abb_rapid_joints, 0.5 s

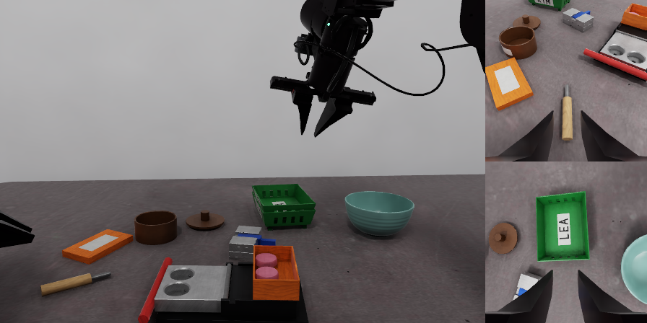R joints 16 117 119 -63 -1 18, 480 -160 192, 44 16 -89, 1 -99 -17, 22. L joints 18 85 42 -29 59 71, 297 250 92, 41 -77 -49, -88 -48 0, 24. Camera -224 4 307, 97 -7 -23, -7 -100 0
T_ROB_R: MoveAbsJ [16.2,117.3,118.5,-62.5,-1.4,18.1], vmax, fine, tool0;
T_ROB_R: g_MoveTo 22.2;
T_ROB_L: MoveAbsJ [18.3,84.6,41.7,-29.4,59.0,71.0], vmax, fine, tool0;
T_ROB_L: g_MoveTo 23.9;

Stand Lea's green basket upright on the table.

T_ROB_R: MoveAbsJ [11.5,119.9,112.0,-50.3,-6.8,13.0], vmax, fine, tool0;
T_ROB_L: g_MoveTo 24.3;
